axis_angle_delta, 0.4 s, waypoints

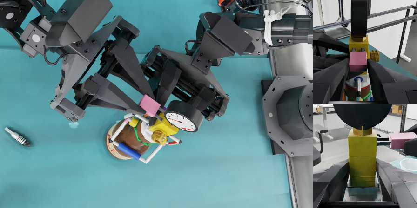R -42 -15 212, -82 57 10, 57 82 0, 26. L -13 26 244, -59 -80 -5, -80 59 1, 20. Camera -114 199 696, 19 -38 -90, -9 -92 37

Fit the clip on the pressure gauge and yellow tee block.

right position: 0.0 0.0 0.0; gripper: 0.0
left position: -0.3 -0.3 0.0; rotation: -0.92 -0.28 -0.28 0.3; gripper: 1.6
